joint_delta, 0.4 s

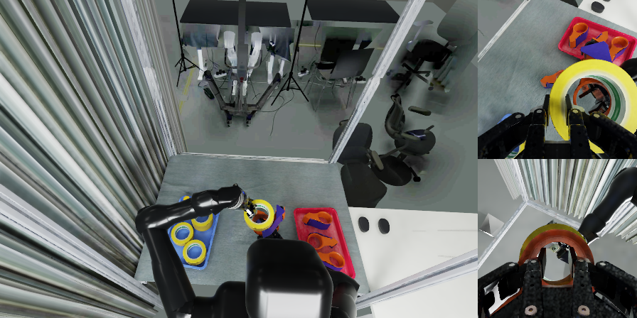R joints -30 -26 66 -94 -129 2 62, 344 -12 342, 26 57 78, -89 45 -3, 32. L joints -94 33 -68 -112 2 21 -74, 391 29 426, 35 -45 -82, -84 -54 -6, 22. Camera -67 69 1284, 62 3 -78, 6 -100 2

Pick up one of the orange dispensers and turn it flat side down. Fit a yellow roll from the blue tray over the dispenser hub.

R500500500496500498498541 L499488497442497563503478
